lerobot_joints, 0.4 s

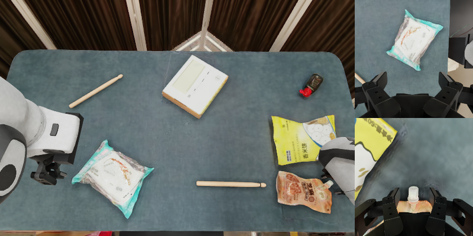R joints -6 19 -30 -146 26 160 -52, 336 -543 23, -1 -1 -100, -78 -62 1, 50. L joints 0 -41 -1 -154 -1 113 45, 326 247 299, -2 0 -100, -100 1 2, 85. Camera 212 -16 858, 37 1 -93, 5 -100 1
{"right_j1.pos": -6.1, "right_j2.pos": 18.7, "right_j3.pos": -29.9, "right_j4.pos": -146.0, "right_j5.pos": 25.5, "right_j6.pos": 160.5, "right_j7.pos": -52.4, "right_grip.pos": 59, "left_j1.pos": 0.4, "left_j2.pos": -40.7, "left_j3.pos": -1.1, "left_j4.pos": -154.1, "left_j5.pos": -0.6, "left_j6.pos": 112.6, "left_j7.pos": 45.3, "left_grip.pos": 100}

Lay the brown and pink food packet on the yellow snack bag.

{"right_j1.pos": -7.6, "right_j2.pos": 18.8, "right_j3.pos": -28.5, "right_j4.pos": -145.6, "right_j5.pos": 27.2, "right_j6.pos": 160.2, "right_j7.pos": -53.3, "right_grip.pos": 59, "left_j1.pos": 0.4, "left_j2.pos": -40.7, "left_j3.pos": -1.1, "left_j4.pos": -154.1, "left_j5.pos": -0.6, "left_j6.pos": 112.6, "left_j7.pos": 45.3, "left_grip.pos": 100}
